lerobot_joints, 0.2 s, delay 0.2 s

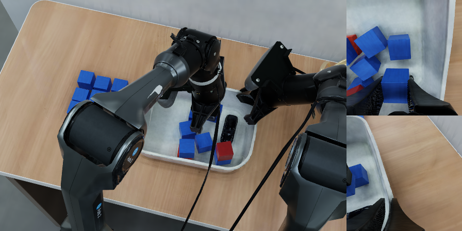R joints -10 111 -68 52 60 -105, 379 -51 68, 15 66 -73, 94 -33 -11, 10. L joints -21 103 -72 -11 61 -101, 322 8 79, 2 -18 -98, 100 -5 3, 30. Camera -115 -28 959, 41 11 -90, 26 -97 0
{"right_j1.pos": -10.3, "right_j2.pos": 111.3, "right_j3.pos": -68.2, "right_j4.pos": 51.6, "right_j5.pos": 59.7, "right_j6.pos": -105.0, "right_grip.pos": 10, "left_j1.pos": -21.1, "left_j2.pos": 102.6, "left_j3.pos": -71.8, "left_j4.pos": -11.2, "left_j5.pos": 60.7, "left_j6.pos": -100.8, "left_grip.pos": 30}

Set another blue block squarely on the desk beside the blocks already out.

{"right_j1.pos": -10.3, "right_j2.pos": 111.3, "right_j3.pos": -68.2, "right_j4.pos": 51.6, "right_j5.pos": 59.7, "right_j6.pos": -105.0, "right_grip.pos": 5, "left_j1.pos": -12.4, "left_j2.pos": 94.2, "left_j3.pos": -69.5, "left_j4.pos": -10.6, "left_j5.pos": 67.4, "left_j6.pos": -73.1, "left_grip.pos": 0}
